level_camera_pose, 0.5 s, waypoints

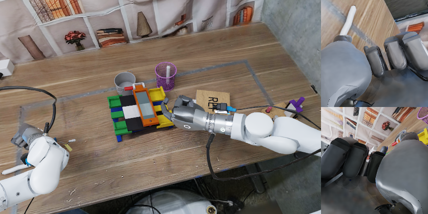R 45 674 483, -29 14 95, 96 10 28, 34, tips -36 -147 228, -31 -188 228, -10 -145 131, 11 -149 125, 27 -153 115. L -461 808 349, -67 70 -24, -36 -2 93, 36, tips -30 142 236, -29 187 236, -4 146 139, 19 148 135, 33 153 123. Camera 875, 0 83 55, 100 0 0
R511668371471514595596510528034t500500500i500500500m500500500r500500500l500500500 L385702337433570476464498593036t500500500i500500500m500500500r500500500l500500500

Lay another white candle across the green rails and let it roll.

R511668371471514595596510528036 L381705333431568473463499593038t500501500
